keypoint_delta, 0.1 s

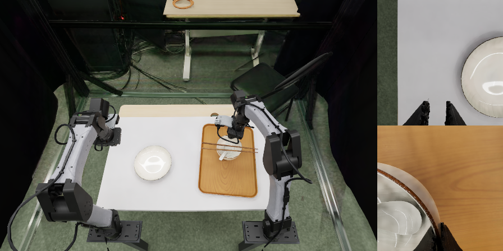R 174 875 529, -18 98 -1, 27 6 96, 5. L -327 780 454, -1 97 26, 100 1 1, 17. Camera 979, -2 83 56, 100 3 0

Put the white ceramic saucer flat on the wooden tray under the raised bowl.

R505495500501501505498500495 L509500495508502498485500501
